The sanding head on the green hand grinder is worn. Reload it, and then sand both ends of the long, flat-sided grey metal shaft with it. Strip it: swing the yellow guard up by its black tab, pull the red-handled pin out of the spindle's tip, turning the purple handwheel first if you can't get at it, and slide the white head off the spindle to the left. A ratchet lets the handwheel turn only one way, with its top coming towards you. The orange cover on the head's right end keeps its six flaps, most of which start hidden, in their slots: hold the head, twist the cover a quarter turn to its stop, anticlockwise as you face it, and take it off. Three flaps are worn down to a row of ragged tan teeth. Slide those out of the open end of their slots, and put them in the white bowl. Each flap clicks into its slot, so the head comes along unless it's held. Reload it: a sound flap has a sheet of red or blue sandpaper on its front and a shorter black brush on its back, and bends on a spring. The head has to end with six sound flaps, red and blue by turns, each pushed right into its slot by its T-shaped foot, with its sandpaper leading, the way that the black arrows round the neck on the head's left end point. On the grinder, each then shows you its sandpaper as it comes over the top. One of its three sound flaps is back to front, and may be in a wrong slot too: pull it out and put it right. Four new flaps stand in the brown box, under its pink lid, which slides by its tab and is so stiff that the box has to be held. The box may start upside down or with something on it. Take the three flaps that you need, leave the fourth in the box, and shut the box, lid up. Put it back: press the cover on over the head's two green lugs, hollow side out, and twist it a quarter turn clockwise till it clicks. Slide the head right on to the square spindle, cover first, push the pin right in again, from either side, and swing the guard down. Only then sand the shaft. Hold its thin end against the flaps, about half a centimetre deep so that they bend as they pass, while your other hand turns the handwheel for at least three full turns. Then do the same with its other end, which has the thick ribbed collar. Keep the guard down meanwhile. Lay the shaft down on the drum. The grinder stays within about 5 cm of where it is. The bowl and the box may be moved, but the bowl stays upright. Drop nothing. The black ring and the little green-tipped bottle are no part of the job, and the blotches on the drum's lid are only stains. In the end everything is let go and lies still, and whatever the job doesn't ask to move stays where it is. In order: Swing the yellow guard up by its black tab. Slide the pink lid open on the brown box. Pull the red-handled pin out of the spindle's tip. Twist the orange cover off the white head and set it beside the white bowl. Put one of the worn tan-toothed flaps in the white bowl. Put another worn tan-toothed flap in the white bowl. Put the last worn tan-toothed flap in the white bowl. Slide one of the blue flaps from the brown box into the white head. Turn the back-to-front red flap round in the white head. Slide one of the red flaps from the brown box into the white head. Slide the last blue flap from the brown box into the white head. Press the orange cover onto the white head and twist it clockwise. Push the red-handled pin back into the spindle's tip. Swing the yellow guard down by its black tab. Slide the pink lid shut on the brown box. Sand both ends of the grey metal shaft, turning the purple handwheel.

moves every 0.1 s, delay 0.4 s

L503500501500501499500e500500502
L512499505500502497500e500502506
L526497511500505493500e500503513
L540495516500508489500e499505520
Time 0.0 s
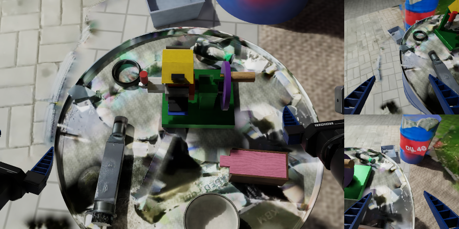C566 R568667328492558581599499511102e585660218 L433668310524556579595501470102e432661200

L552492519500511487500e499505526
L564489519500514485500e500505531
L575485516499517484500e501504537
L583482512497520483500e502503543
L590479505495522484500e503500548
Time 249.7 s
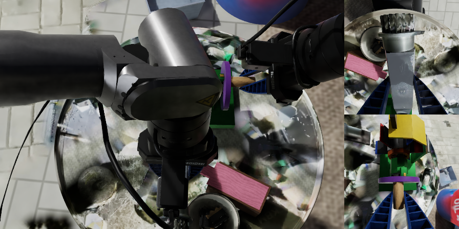C566 R535666340448583518501479598020e605598271 L502666294499598480400500503041e445576285

L501499504
L501499503
L501499501e504497499
L501498501e503496499
L502497502
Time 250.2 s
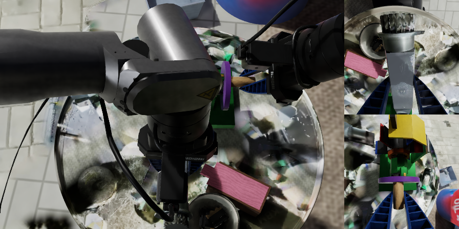C566 R535666340448583518501479598020e605598271 L502666296499598480400500503041e446576285

L502497502
L501497502
L501497502
L501497502
L501497502
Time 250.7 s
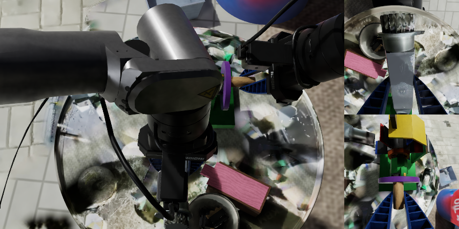C566 R535666340448583518501479598020e605598271 L502666296499598480400500503041e447576285

L501497502
L501498501
L501498501
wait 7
L501500500499499500490
L501501501
hold
hold
hold
hold
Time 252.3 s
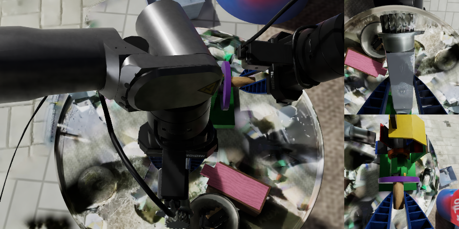C566 R535666340448583518501479598020e605598271 L503665296500598479400500501041e446575285

hold
R500501496500500501504
R500503491
R499507487
R499511484
R499517485
R500522486
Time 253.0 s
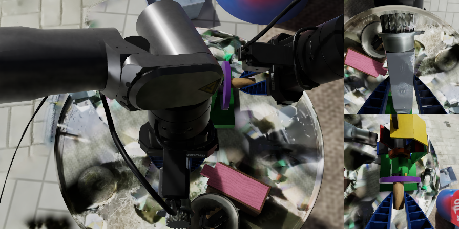C566 R535666339447583518501479598020e605598271 L503666296500598479400500501041e447576285

R500525492
R500527498
R500525505
R500523509
R500519515
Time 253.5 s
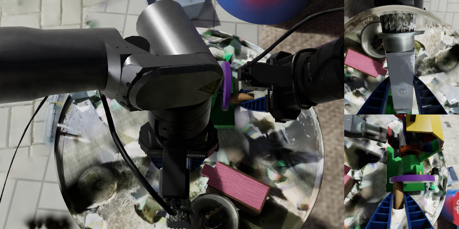C566 R535672334446582518501479598020e609600268 L503666296500598479400500501041e447576285

R500516518
R500510521
R500506522
R500500523
R500496523
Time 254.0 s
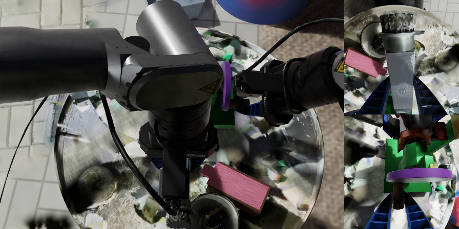C566 R535683337447583518500479598020e605606270 L503666296500598479400500501041e447576285

R500490521
R500487518
R500483514e488498507
R500480511
R500479505
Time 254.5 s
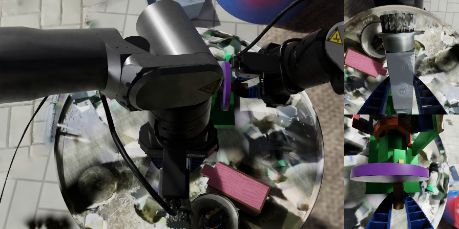C566 R535683348447583517500480598020e596608275 L503666296500598479400500501041e447576285

R500480501
R500479496
R500480492
R499483488
R499486485
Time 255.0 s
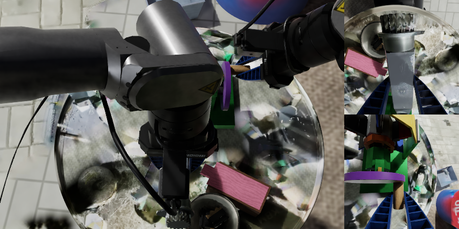C566 R535674352447583517501480598020e593606277 L503666296500598479400500501041e447576285

R499491483
R500495482
R500500481
R500504481
R500509482
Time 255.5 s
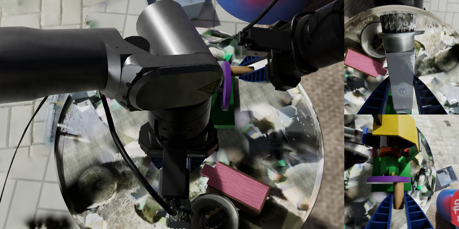C566 R535666345447583517501480598020e600601274 L503666296500598479400500501041e447576285

R500513483e510510490
R499519486e506513493
R499523488
R500525495
R500525500
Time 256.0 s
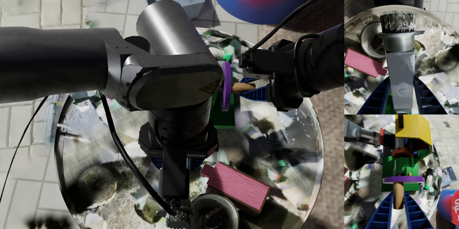C566 R535667337447583519501479598020e607601269 L503666296500598479400500501041e447576285

R500524507
R500522511
R500518516
R500515519
R500509522
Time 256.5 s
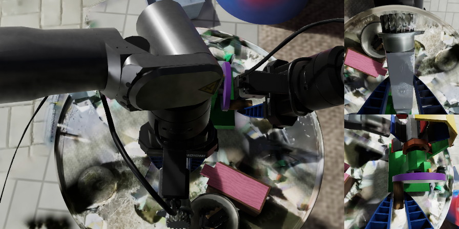C566 R535677333447583517500480598020e608606267 L503666296500598479400500501041e447576285

R500505523
R500499523
R500495522
R500490519
R500487517
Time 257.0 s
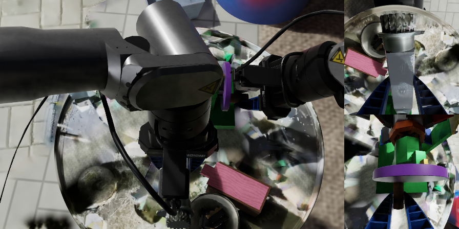C566 R535684342447583518500479598020e601611271 L503666296500598479400500501041e447576285

R500484513
R500481511
R499480506
R499479502
R499483499
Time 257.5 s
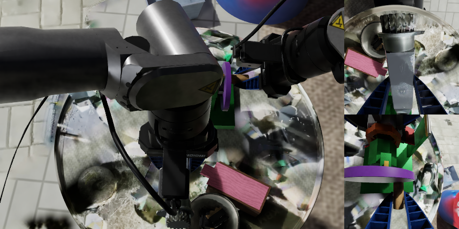C566 R535680350447583517500480598020e593609276 L503666296500598479400500501041e447576285

R499489498e505500497
R499494499e502503498
R499498501
R499499502
R499499502
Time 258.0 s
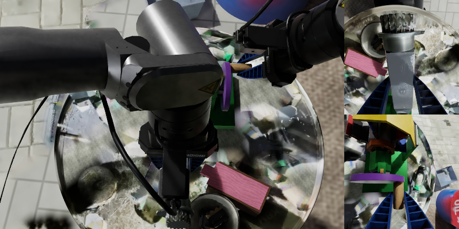C566 R535671351447583517501480598020e593605277 L503666296500598479400500501041e447576285

R499500502
R499500502
R499500502
R499499502
R499499502
R499500502
R499500502
R499499502
R499499502
R499496500
R499492498
R498488492
R498485488
R498489484
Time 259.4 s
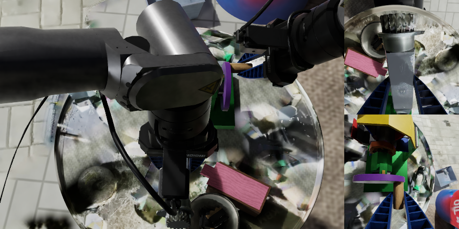C566 R535670350447583517500480598020e595606276 L503666296500598479400500501041e447576285

R498493481
R498498480
R498502480
R498508481
R499513482
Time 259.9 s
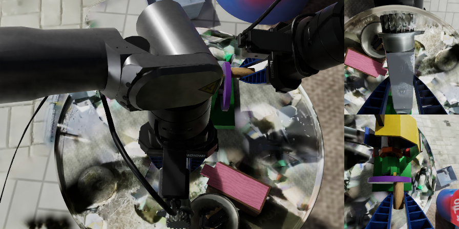C566 R535666344447583517501480598020e600604273 L503666296500598479400500501041e447576285

R499518484
R499522487
R499526492
R499526498
R500524505
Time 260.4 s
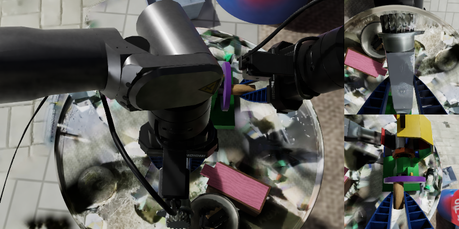C566 R535668336447582519501478598020e607605268 L503666296500598479400500501041e447576285

R500522510
R500518515
R500515518
R500510521e483512509
R500506522e481510511
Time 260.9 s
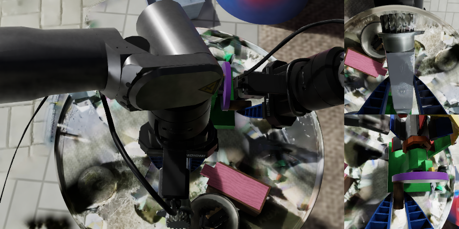C566 R535679334447583517500480598020e607609267 L503666296500598479400500501041e447576285

R499500522
R500497521
R499492519
R499489517
R499486514
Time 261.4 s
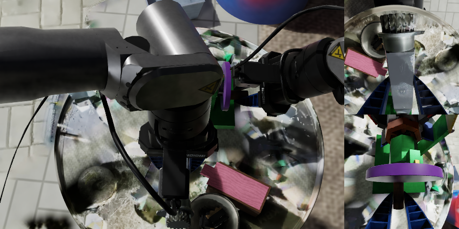C566 R535684343447583518500479598020e599614272 L503666296500598479400500501041e447576285

R499482512
R499479508
R499478504
R499478499
R499478495
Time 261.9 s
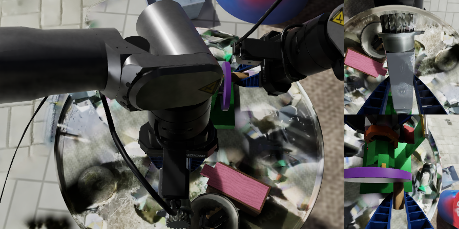C566 R535679351447583517500480598020e592611277 L503666296500598479400500501041e447576285

R499481490
R498483486
R498488483
R498492481
R498497480
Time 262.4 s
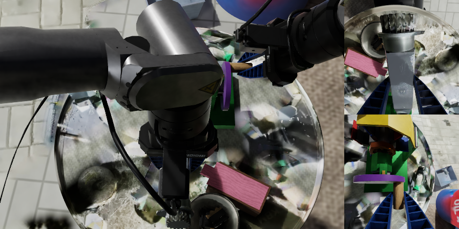C566 R535669350447583517501480598020e595607276 L503666296500598479400500501041e447576285

R499501480
R499507481
R499511482
R499516485
R499521486
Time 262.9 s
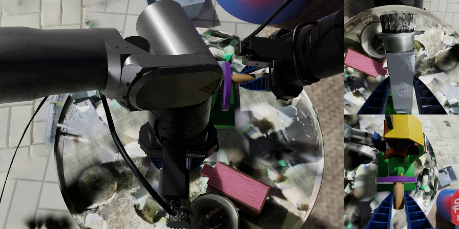C566 R535666340447583518501480598020e603605271 L503666296500598479400500501041e447576285

R499524491
R499523496
R499516500
R499513503
R499512505
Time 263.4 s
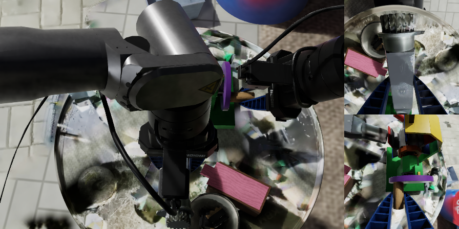C566 R535672334447583518501479598020e608607267 L503666296500598479400500501041e447576285

R499510505
R499508505
R499507504e496509500
R499506505e496508501
R499504506
